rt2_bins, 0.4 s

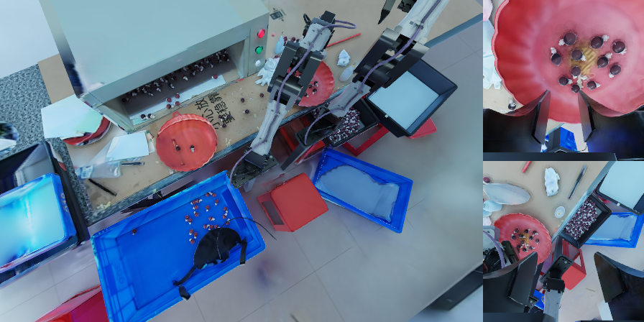R 127 -416 316, 28 -38 -88, -80 -60 0, 87. L 234 -202 74, 18 -19 -96, -78 -63 -2, 41. Camera -130 302 798, 22 -13 -97, -50 -86 0

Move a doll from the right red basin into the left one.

0 128 128 128 128 128 128 0 129 127 127 128 127 129 138
